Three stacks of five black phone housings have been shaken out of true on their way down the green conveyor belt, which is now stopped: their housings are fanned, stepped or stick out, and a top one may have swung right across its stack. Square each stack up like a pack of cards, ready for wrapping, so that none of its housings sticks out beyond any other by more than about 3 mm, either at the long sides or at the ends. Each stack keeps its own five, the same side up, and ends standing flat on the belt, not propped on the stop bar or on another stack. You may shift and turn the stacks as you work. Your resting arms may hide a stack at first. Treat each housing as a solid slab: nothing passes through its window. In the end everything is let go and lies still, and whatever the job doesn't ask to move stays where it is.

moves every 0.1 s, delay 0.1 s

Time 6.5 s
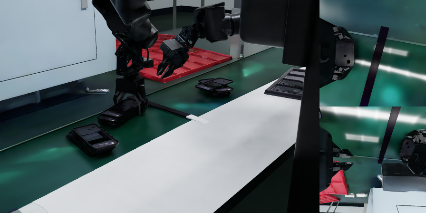C520 R501608622450583525430444545013e608540610 L475628572499600501589501454076e482527509

R494502497503495496500 L496502493500500500517
R495502498504496495500 L493507486500500500519
R491501490502497497500 L487507474500500500517
R489501484 L485504468500500499506
R489501481 L483503465
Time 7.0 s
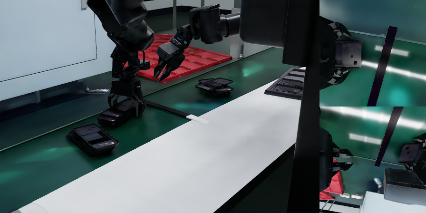C520 R498609619453585525425447538013e603540609 L470629564499600501589501454093e479526503

R493501486 L489502476
R493501486 L490502476
R492502485 L488501472
R489502480 L483501464e493497467
R492501485 L489501475e496499476
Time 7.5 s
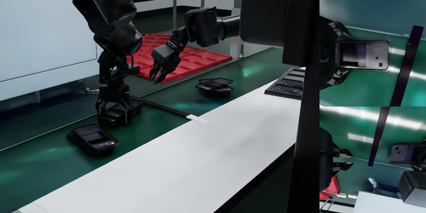C520 R494610611453585525425447539013e598542605 L462629549499600501589501454093e474524491

R490501481 L497500487500500500495
R487502475 L500497494500501500495
R483502467 L500496496500501500487
R483502468 L499496497500500500489
R483502469 L500496500500500500479
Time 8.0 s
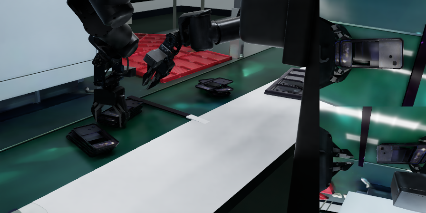C520 R488611599453585525425447539013e591544598 L461628545499600501589501454081e473523485

R483502469 L500497500500500500484
R489501480 L500498500501500499490
R493500488 L494500491501500500511
R496500493 L490501484500500500511
R495499491 L491502481499500500509
